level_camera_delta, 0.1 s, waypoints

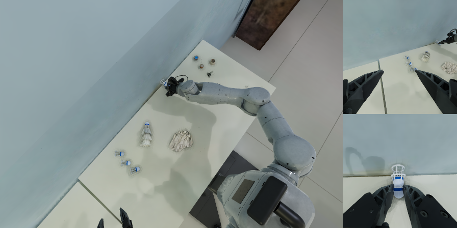R -19 1026 469, -50 73 47, 68 0 73, 22. L -247 799 -221, -38 59 71, 88 -1 47, 79. Camera 1045, 0 96 26, 100 0 0

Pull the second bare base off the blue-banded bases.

R501487499516500517485 L500500500500500500501
